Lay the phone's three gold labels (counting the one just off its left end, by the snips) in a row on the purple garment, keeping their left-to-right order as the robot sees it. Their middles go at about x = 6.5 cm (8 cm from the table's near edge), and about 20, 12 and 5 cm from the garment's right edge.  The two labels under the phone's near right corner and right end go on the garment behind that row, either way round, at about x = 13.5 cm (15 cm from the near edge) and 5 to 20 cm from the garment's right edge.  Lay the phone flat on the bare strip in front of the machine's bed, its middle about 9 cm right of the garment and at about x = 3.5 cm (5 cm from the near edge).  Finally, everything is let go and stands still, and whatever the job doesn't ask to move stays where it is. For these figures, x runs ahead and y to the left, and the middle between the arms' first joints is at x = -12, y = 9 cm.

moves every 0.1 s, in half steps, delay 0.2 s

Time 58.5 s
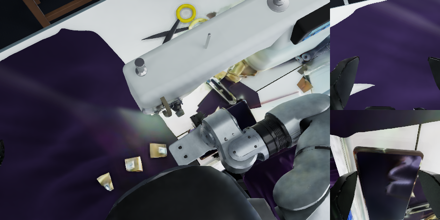C577 R522677275499600505451495587072e559625277 L406656269490561578599496516082e445632205

R493518483
R493512483496496501514
R493506483496496501510
R495504484496496501509
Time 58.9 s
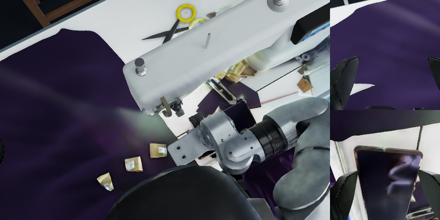C577 R521679275499600506451495587072e558626276 L406656269490561578599496516082e445632205

R497504484496496501500
R496504486496496501500
R496504486496496501500
R499504489
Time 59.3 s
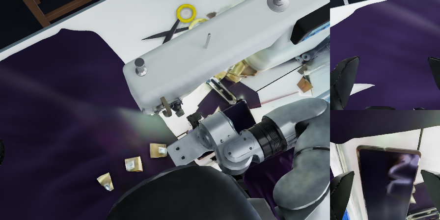C577 R521679275499600505451495587081e558627276 L406656269490561578599496516082e445632205

R501504490
R500502494
R499500496
hold
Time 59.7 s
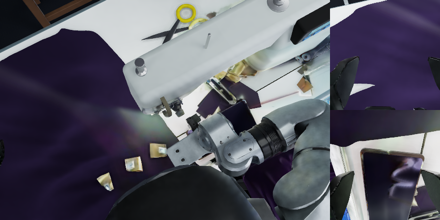C577 R520680274498600504450496586081e558627276 L406656269490561578599496516082e445632205

R513480504499502502500
R525460513499504504500
R529458516496508507500
R522468511494508511500
R515478511494508511500
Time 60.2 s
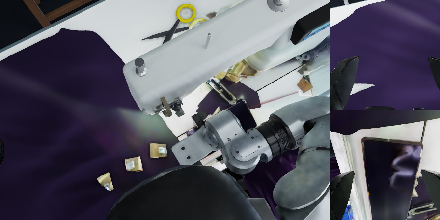C577 R524676275498600503451496587081e562624276 L406656269490561578599496516082e445632205

R512480515498510512500
R511482518499510510500
R513482517499510510500
R515484520499508510496
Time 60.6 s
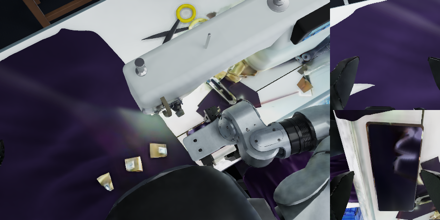C577 R528673275493600498457499590081e570622272 L406656269490561578599496516082e445632205

R515486518499508510500
R514486521501508509500
R516488522501510509500
R520490523501510509500
